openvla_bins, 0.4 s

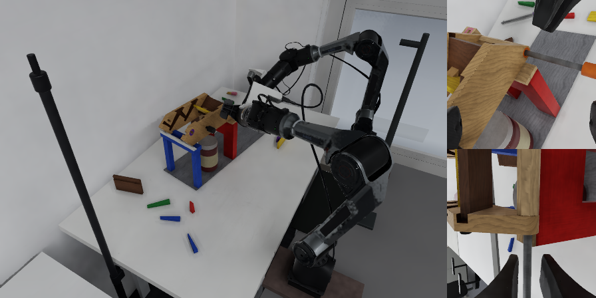R 83 -155 1095, -69 71 -11, 30 43 85, 14. L 53 -99 947, -15 -11 98, 93 33 17, 88. Camera 775, 0 -78 -63

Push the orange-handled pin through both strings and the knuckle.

128 128 128 128 128 128 38 128 128 128 128 127 128 254
